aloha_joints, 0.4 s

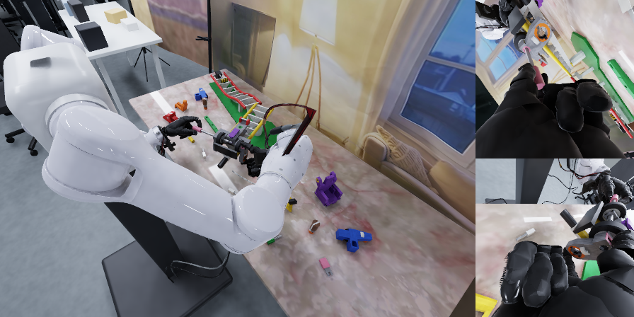R joints -40 -47 24 -74 22 37 62, 380 -104 135, -42 91 -3, 1 3 100, 72, tips -41 -106 184, -39 -199 190, -18 -134 104, -4 -136 98, 14 -135 95. L joints 123 -65 -67 -104 33 -16 47, 320 106 168, 41 -86 32, 91 42 -2, 15, tips 16 142 191, 13 167 180, 1 131 108, 14 131 99, 30 132 94. Camera 39 -550 773, 39 54 -75, 81 -59 0
[2.150, -1.128, -1.171, -1.823, 0.581, -0.281, 0.812, 0.16, 0.016, 0.142, 0.191, 0.013, 0.167, 0.180, 0.001, 0.131, 0.108, 0.014, 0.131, 0.099, 0.030, 0.132, 0.094, -0.705, -0.814, 0.418, -1.299, 0.387, 0.639, 1.083, 0.75, -0.041, -0.106, 0.184, -0.039, -0.199, 0.190, -0.018, -0.134, 0.104, -0.004, -0.136, 0.098, 0.014, -0.135, 0.095]

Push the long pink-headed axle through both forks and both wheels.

[2.113, -1.167, -1.141, -1.806, 0.602, -0.252, 0.802, 0.00, 0.015, 0.142, 0.191, 0.013, 0.168, 0.180, 0.001, 0.131, 0.108, 0.014, 0.131, 0.099, 0.030, 0.132, 0.094, -0.705, -0.814, 0.418, -1.299, 0.387, 0.639, 1.083, 0.67, -0.042, -0.106, 0.184, -0.039, -0.199, 0.190, -0.018, -0.134, 0.104, -0.004, -0.136, 0.098, 0.014, -0.135, 0.095]
